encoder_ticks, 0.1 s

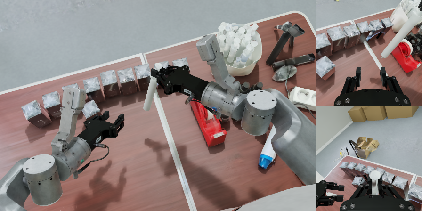R joints -3 24 -22 -111 40 28 4, 465 -47 290, 74 62 -27, 52 -77 -36, 10. L joints -23 58 57 -113 -77 24 11, 412 92 212, 52 -60 -61, -52 -79 32, 38. Camera 144 56 1012, 31 -10 -94, -31 -95 0
2013,2316,1803,788,2504,2362,2098,10,1781,2707,2696,767,1169,2320,2169,38

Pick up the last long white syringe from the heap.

2006,2331,1818,777,2495,2363,2090,0,1796,2713,2668,774,1054,2344,2224,38
